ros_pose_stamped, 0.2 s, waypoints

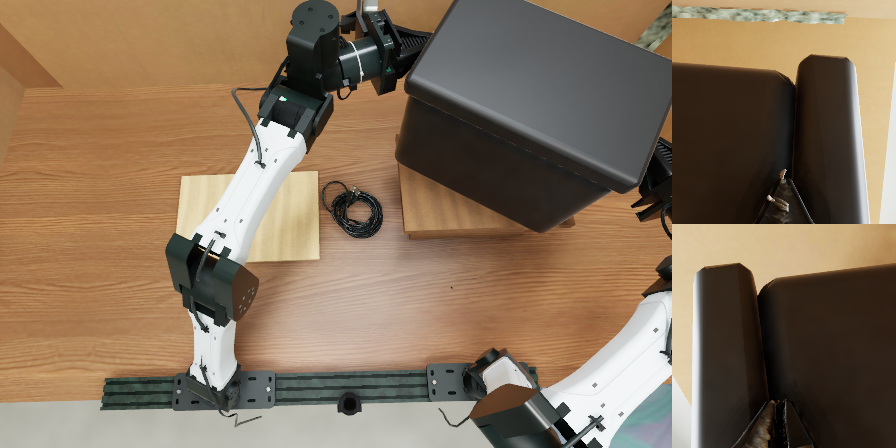R 295 -399 262, 97 23 -9, -11 8 -99, 0. L 472 -128 268, 31 -95 -1, 1 -1 100, 0. Camera 21 11 757, 34 1 -94, -3 -100 -2
right_pose: {position: {x: 0.2947, y: -0.3994, z: 0.2624}, orientation: {x: -0.554, y: 0.486, z: -0.394, w: 0.549}}
right_gripper: {position: 0.0000}
left_pose: {position: {x: 0.4722, y: -0.1283, z: 0.2683}, orientation: {x: 0.702, y: 0.116, z: 0.109, w: 0.695}}
left_gripper: {position: 0.0000}

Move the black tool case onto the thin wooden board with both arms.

right_pose: {position: {x: 0.2883, y: -0.3765, z: 0.2822}, orientation: {x: -0.571, y: 0.459, z: -0.385, w: 0.561}}
left_pose: {position: {x: 0.4509, y: -0.1317, z: 0.2891}, orientation: {x: 0.697, y: 0.096, z: 0.107, w: 0.703}}
